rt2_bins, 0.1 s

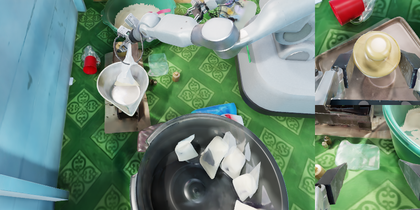R 381 -164 227, 73 24 -64, 31 -95 0, 72. L 718 -12 187, 60 -24 -77, -37 -93 0, 51. Camera 483 774 1015, 2 -47 -88, -100 -5 1

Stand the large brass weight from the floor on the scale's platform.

0 128 128 128 128 128 128 73 129 127 129 128 128 128 190
